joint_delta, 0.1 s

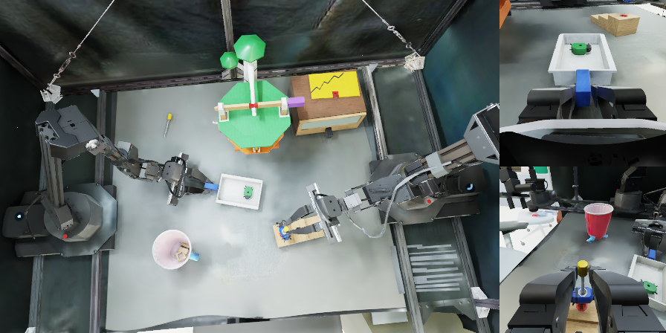R joints 13 -10 67 0 -38 0, -93 -105 138, -24 91 -33, 97 25 -1, 11. L joints 34 30 59 50 -71 -1, 63 101 16, -26 -91 -32, -96 28 1, 16. Camera -184 -12 1019, 28 -1 -96, -9 -100 -1

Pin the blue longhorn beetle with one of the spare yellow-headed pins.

R505516503502474498489 L500500500500500500484
